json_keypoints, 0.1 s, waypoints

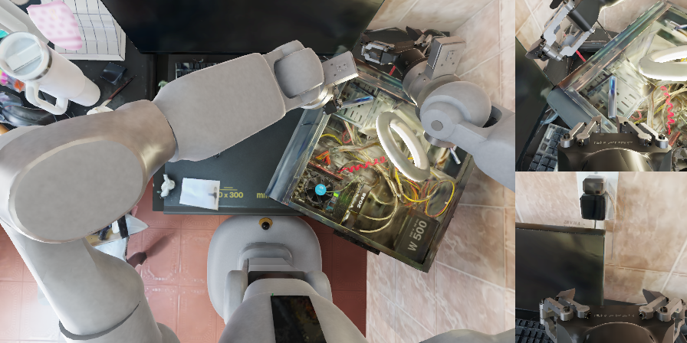R 657 -221 312, 80 12 -59, 16 -99 1, 102. L 519 -138 248, 16 -51 -85, -95 -30 0, 23. Camera 295 74 971, 5 -2 -100, 2 -100 2
{"right": {"points": [561.4, -235.2, 382.8, 647.5, -160.9, 310.8, 666.4, -281.2, 312.3]}, "left": {"points": [499.1, -76.9, 349.0, 497.9, -144.5, 247.5, 539.2, -131.6, 247.7]}}

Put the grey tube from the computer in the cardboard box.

{"left": {"points": [494.9, -91.0, 348.5, 492.8, -159.5, 247.6, 534.8, -146.8, 247.6]}}
